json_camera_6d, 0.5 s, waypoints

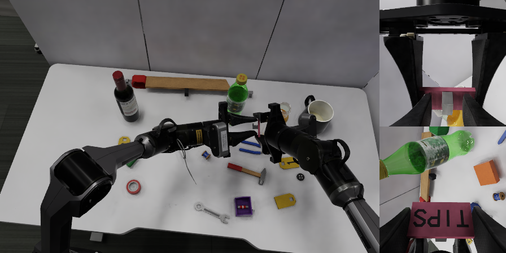R 181 -1 778, -31 -26 91, 10 95 31, 53. L 158 0 779, 99 -13 11, 9 95 31, 30. Camera 938, 0 -46 -89
{"right": {"position": [0.181, -0.001, 0.778], "rotation": [0.945, -0.185, 0.269, 0.098, 0.946, 0.308], "gripper": 0.053}, "left": {"position": [0.158, 0.000, 0.779], "rotation": [0.144, 0.295, -0.944, 0.089, 0.947, 0.309], "gripper": 0.030}}

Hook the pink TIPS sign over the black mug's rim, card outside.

{"right": {"position": [0.181, -0.001, 0.778], "rotation": [0.947, -0.180, 0.265, 0.094, 0.947, 0.308], "gripper": 0.042}, "left": {"position": [0.147, 0.003, 0.778], "rotation": [0.149, 0.290, -0.945, 0.089, 0.948, 0.305], "gripper": 0.032}}
